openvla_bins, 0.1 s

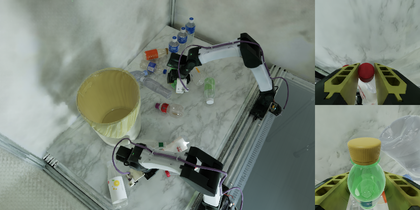R 103 -126 1216, -25 37 90, -97 -4 -25, 56. L -33 284 969, 15 41 90, -62 -67 41, 27. Camera 1029, -1 -51 -86

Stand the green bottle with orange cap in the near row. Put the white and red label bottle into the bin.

131 120 121 126 126 138 135 122 122 110 127 118 136 57
